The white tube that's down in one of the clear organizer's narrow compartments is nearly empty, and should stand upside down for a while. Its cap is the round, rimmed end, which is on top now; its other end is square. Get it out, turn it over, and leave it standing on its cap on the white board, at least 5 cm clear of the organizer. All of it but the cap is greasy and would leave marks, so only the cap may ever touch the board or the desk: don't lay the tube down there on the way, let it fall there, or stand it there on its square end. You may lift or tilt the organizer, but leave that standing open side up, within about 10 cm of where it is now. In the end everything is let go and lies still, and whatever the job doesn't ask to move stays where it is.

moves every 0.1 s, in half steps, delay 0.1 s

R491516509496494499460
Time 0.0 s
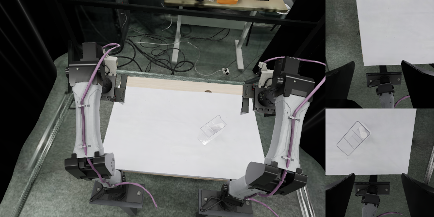C557 R591656346496591541600507495087 L456657357507588546600496493087

R483530520492486497460
R472550532485476496461
R465562543483470494482
R474548532485476494490
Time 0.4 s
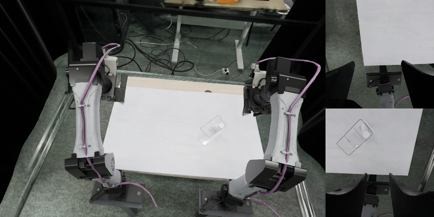C557 R588661349493593535600507503035 L456657357507588546600496493087

R476550531485474492500
R476552533485470490500
R479544527489474491500
R479552527485472492500
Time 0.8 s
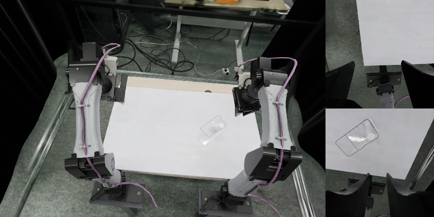C557 R584668354491596526599506515031 L456657357507588546600496493087

R480556529485468492500
R476568531481462490500
R477574527477458491500
R481568523477458491500
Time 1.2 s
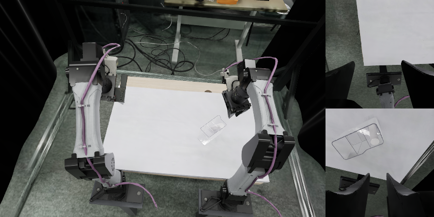C557 R580680359490599512594506532031 L456657357507588546600496493087

R487558520481460490500
R490544515487468492500
R494534513489472493500
R495530511491476493500
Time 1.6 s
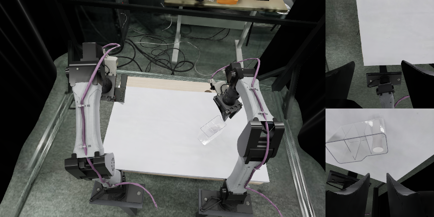C557 R578689362492600499587508548031 L456657357507588546600496493087

R497530510491478495500
R497526508493480495500
R497520506496484497500
R497518506496488497500
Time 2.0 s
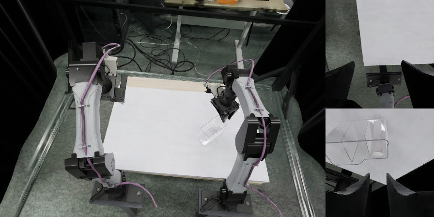C557 R577693363494600493582509556031 L456657357507588546600496493087

R495520507497490496500
R495524507497492496500
R495522505498494498500
R497516504
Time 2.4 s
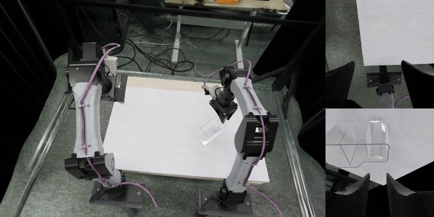C557 R577695363495600492580509559031 L456657357507588546600496493087

R497510504
R497506504
R497506504
R497506504
R496506503
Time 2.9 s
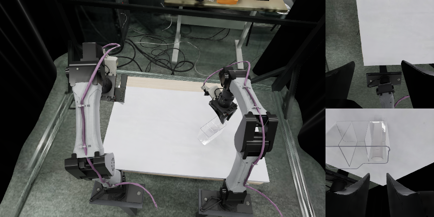C557 R577696364495599491580509560031 L456657357507588546600496493087

R498504500
hold
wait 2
R498510500500498500500
R496516499
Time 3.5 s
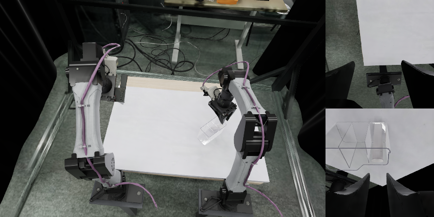C557 R577697364495599491579509560031 L456657357507588546600496493087

R496520497498496500500
R496514497
R498512498
R500514498
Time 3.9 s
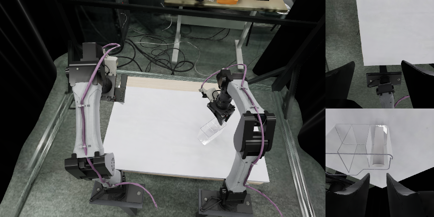C557 R576700364495599490578510562031 L456657357507588546600496493087

R502516498
R501512496
R502506498
hold
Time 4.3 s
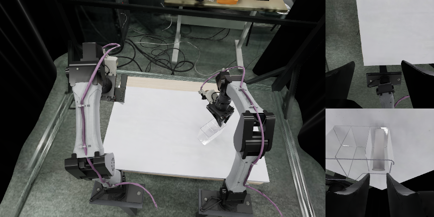C557 R576703363495599490578510562031 L456657357507588546600496493087

hold
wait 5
R502504500
R502510500
R502508498
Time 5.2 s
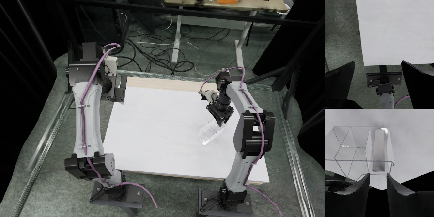C557 R576703364495599490578510562031 L456657357507588546600496493087

R504508497
R502508500
R502508500
R502508500
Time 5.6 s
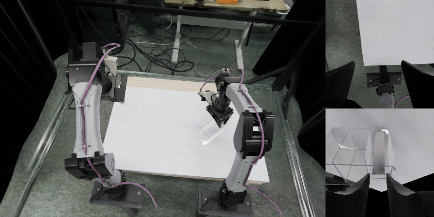C557 R576705363495599490578510562031 L456657357507588546600496493087

R504506497
R504502497
R502500498500502500480
R502500500500502500480
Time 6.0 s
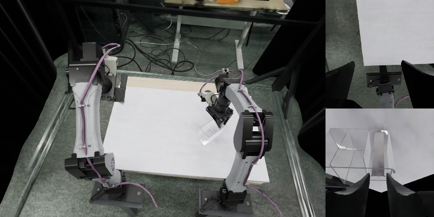C557 R576707363496599490577509563028 L456657357507588546600496493087

R502498500500502500487
R502498500500502500487
R500498500500502500487
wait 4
R500488500 L515504504497502496500
R500478500498502502490 L530510510495504493500
R501452504 L553516517492506487500
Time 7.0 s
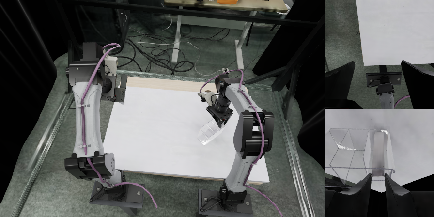C557 R576706363496599490578510562025 L457657357507589546600496493087

R501428510 L571520521489508481500
R502416514508500503490 L584520523489508475500
R502412512510500503490 L590520526488508471500
R502438512508500503490 L565508520495506478500
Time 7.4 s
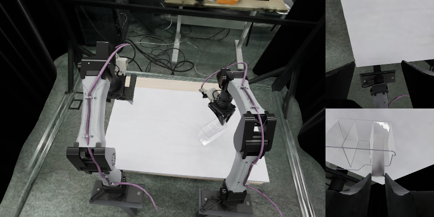C557 R576696362496599487578511562025 L466662360515591538599488489087

R504432512512500502490 L567506521495506476500
R503422506510500503490 L576506522495508474500
R503436508510500503490 L565502520495508476500
R509438505520500511490 L569502519495508474500
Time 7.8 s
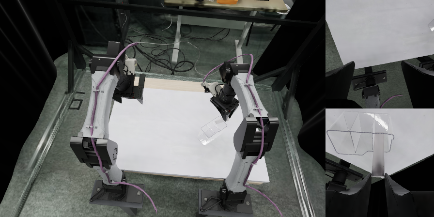C557 R576685362496599490578510562025 L476665362525592531597479487087

R515434494525498519490 L575498520494508473500
R519438487532496528490 L588500525494512469500
R514444484539492537490 L590504526492512467500
R503466479538488541490 L588502523489512465500
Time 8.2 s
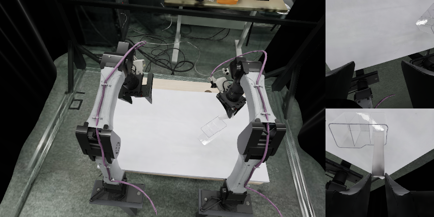C557 R580679361488599500579509561025 L485669365535591523593468485087

R493488481534486544490 L587498521489512463500
R484496484534484546490 L585494519491512463500
R478494485536484546490 L583494517491514463500
R468490488538484545490 L580492513489514463500
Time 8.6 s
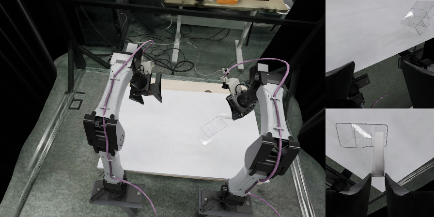C557 R584679357470594516576513564025 L496672368548587513587454484087

R462488491541484547490 L579492514489514463500
R455488492541484547490 L574490512489514463500
R451488492541484547490 L572488511491514461500
R441486494541484547490 L568486509491514461477
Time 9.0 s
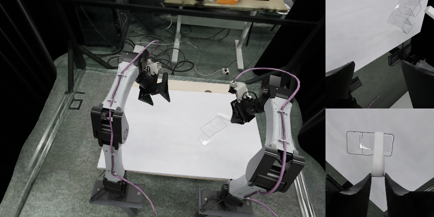C557 R582682355452582531571516568025 L505675370560580502579441485087

R437486494541486547490 L565486505489514461477
R431484495541488547490 L563486504489516461487
R427484494541488549490 L561484504489516461500
R418482491537490550490 L557482503491516461500
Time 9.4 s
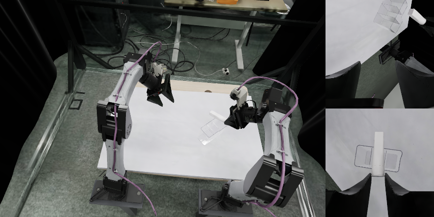C557 R575685355436564543565514575025 L513677370571570492569428488064

R412484488533490552490 L552480499493516461500
R403484483527490555490 L546480498493516461500
R396488478519488554490 L544480496493516461500
R415490469502488546490 L534478497496514468500
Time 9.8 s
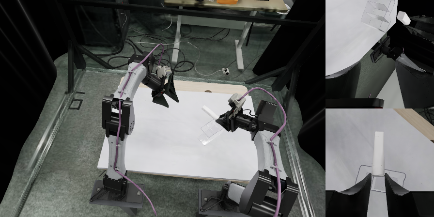C557 R567686358428542555562504578025 L517677371579560484559420491064

R425496468493488541490 L530476496498512472500
R437496478497490535490 L526474499501510474500
R439498478498490531490 L524476499501510474500
R448502477494492527490 L522478499501508476500
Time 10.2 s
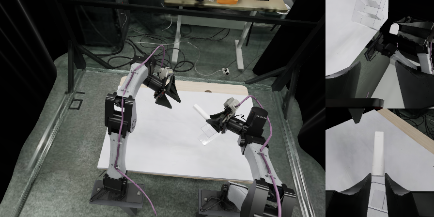C557 R555686358420521556558504581025 L520677370584550477550413494064

R461502479491494521490 L520480501503508479500
R468502484492496517490 L518478500504506481500
R472500490498496514490 L518480502504506481500
R475502491498498512490 L518482500502506482500
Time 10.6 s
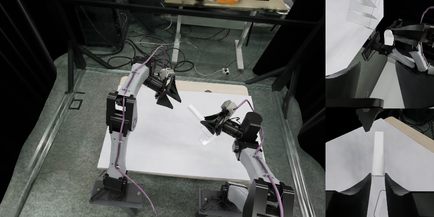C557 R550686356417512554555508583025 L521677370586545475545411494064

R477508493495498511490 L516484500502506484500
R477510495495498511490 L516484502502506484500
R482508498497500508490 L516480502504504483500
R488508498495500505490 L515480504506504485500
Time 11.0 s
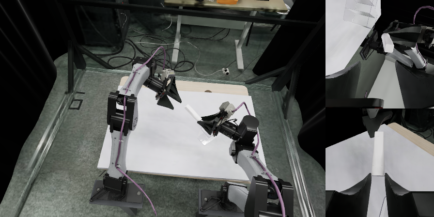C557 R546686356415507553553509584025 L521677369587542472542409496064

R492506497494500503490 L514480502504504487500
R496502499 L514482502504504487500
R496504499 L510486501505502489500
R496502499 L506492501503500494500
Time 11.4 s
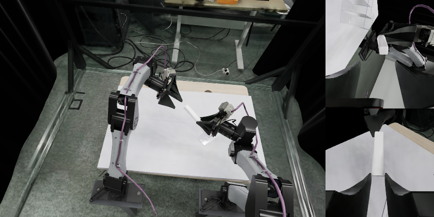C557 R546686355415507553553511584025 L523676369588538472538408494064

R496502499 L502494500
R496502499
hold
hold
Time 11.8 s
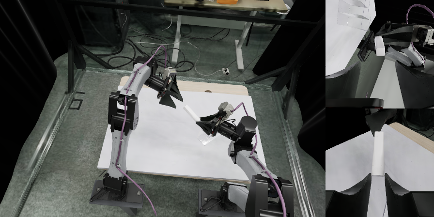C557 R545686355415507552553511584025 L523675370589536472536407493064

hold
hold
hold
L515502492
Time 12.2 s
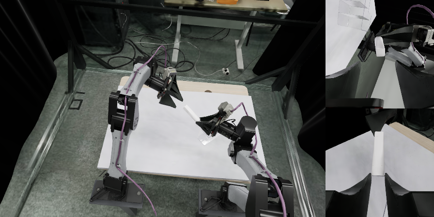C557 R545687355415507552553511584025 L523675370589536472536407493064

L533504488
L539502477
L532494469494498503500
L519490475494498503500
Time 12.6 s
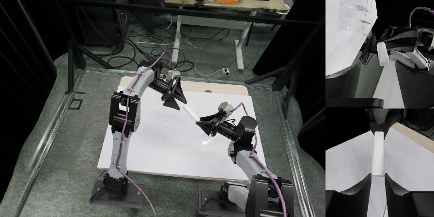C557 R545687355415507552553512584025 L528679368589537472536407491064

L511490480494496503500
L512494484
L512494482
L512492482
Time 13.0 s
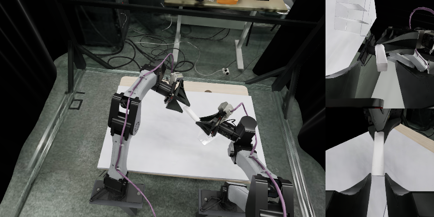C557 R545687355415507552553512584025 L531679366589536472536407493064

L506492487
L505494489
L507496489
L507494489502500502478
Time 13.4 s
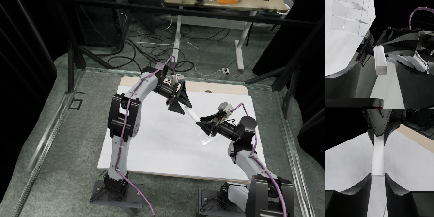C557 R545687355415507552553512584025 L533680364589536472536407494064

L503492492500500502478
L499490496502500502460
L498492498504498501464
L498492498504498501476
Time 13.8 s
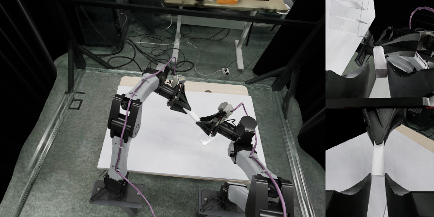C557 R545687355415507552553512584025 L534680363589536471536407495025

L498492498502498502488
L498492498502500502488
L498492498502500502488
L498492500
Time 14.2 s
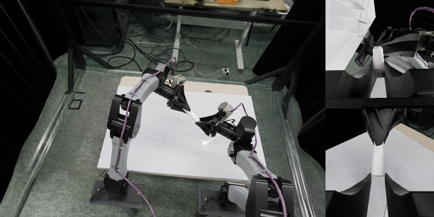C557 R545687355415507552553512584025 L534680363589536472537407495020

L498492500
L500492502
L500494502
L500494502
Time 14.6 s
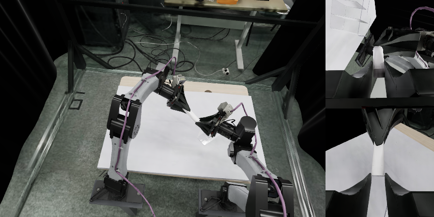C557 R545687355415507552552513584025 L534680363588537472537407494019

L500494502
L500494502
L500496502
L500496502
hold
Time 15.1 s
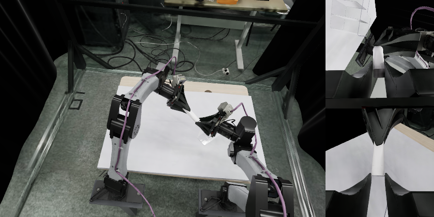C557 R545687355415507552552512584025 L534679363588538472538408494019

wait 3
R500500502500502500528
R502500502500502500528
R502500502500502500520
hold
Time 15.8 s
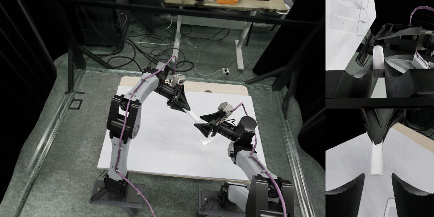C557 R545687355415507553553512584051 L534679363588538472537407493019

L500506500
L500506500
R520506483498502498500 L498506502503500506490
R538510469496504499500 L495506505508500511490
R557504460491508493500 L489510511517498522490
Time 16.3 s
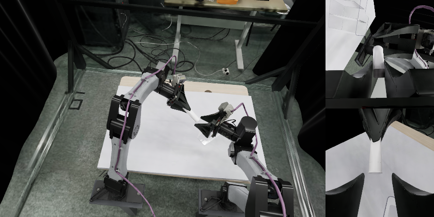C557 R547687355417508555555513582051 L534678362588538472537407493019

R558498452487508490500 L484518518526498531490
R554476463494508485500 L482528519531498538490
R552446481505508479500 L480534519536500542490
R547440490505508477500 L480540517536500544490
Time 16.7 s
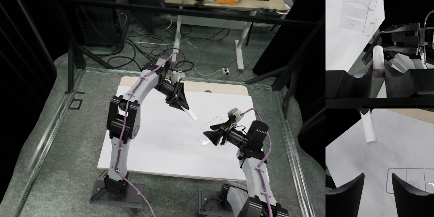C557 R556691346423521560564528572051 L532679364583550477548414485019

R546444494503510477500 L480544517536500546490
R544448498503512475500 L478552517537500548490
R546452500501514476500 L478556519537500548490
R539460505501512480500 L476560519539498547490
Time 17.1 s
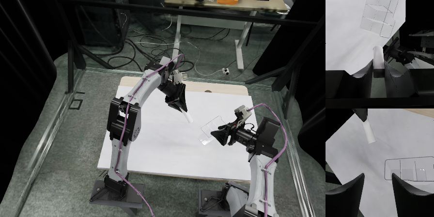C557 R562685342428531562569529566051 L531684365573566484561426474019

R531466508502510484500 L474566518537498548490
R519478508503506490500 L471576512533496550490
R513486506503502494500 L469582512531496552490
R509488505 L469586510531494552490
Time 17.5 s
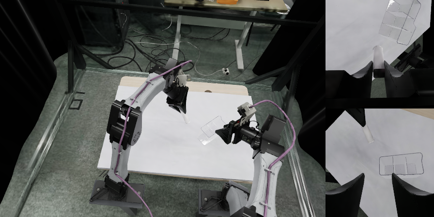C557 R566681342435538565575524561051 L530692367558582499574447459019

R507486505 L467584510531494552490
R505484505 L467580508531494552490
R504482503 L465574511531494550490
R502486502 L467556508524494541490
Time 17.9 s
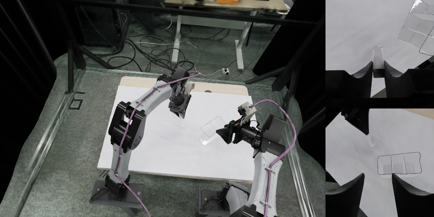C557 R567680342435539566576523561051 L529704368541591512582469452019

R500492502 L467548508519492534490
R498496500 L471544510518492528490
R496498499 L474544505515494524490
R496496499 L476534501511494521490
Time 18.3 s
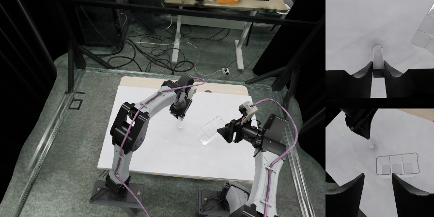C557 R568680343436539566576522561051 L528710368530593520585483450019

R496496499 L476530501506494517490
L478528503506494513490
L480530503504496512490
L482532498504496512490
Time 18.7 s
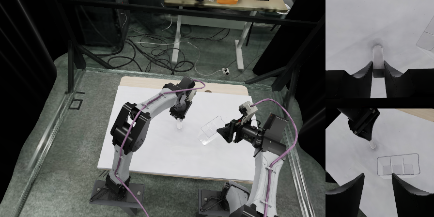C557 R567679343435538566576522561051 L527712369527594523586487450019

L482534498504496512490
L482534498502496512490
L482532498502496512490
L482528498502496512490
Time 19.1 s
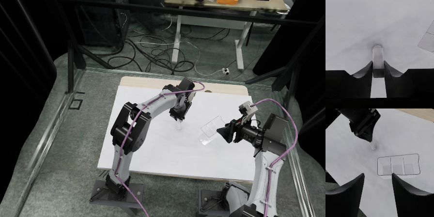C557 R567679343435538566575522562051 L527714369527593523586487450019

L481528496502496512490
L481526496502496512490
L482526498502496512490
L482524498502496512490
